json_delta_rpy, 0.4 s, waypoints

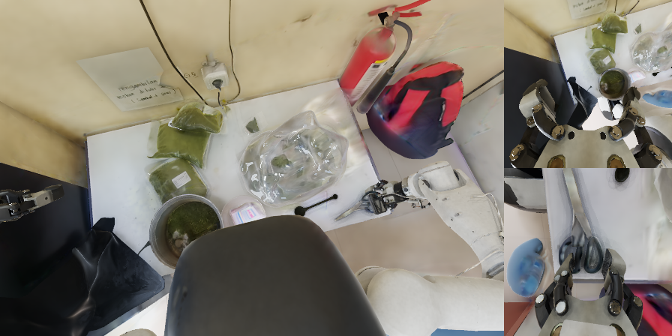R 203 -491 22, 3 42 -91, 100 4 6, 53. L 361 350 515, 54 -15 -83, -26 -97 1, 120. Camera 175 -18 951, 27 -7 -96, -25 -97 0

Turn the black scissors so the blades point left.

{"right": {"position": {"x": 1.9, "y": 0.2, "z": -2.2}, "rotation": {"roll": 0.3, "pitch": 0.6, "yaw": 0.9}, "grip": 0.57}}
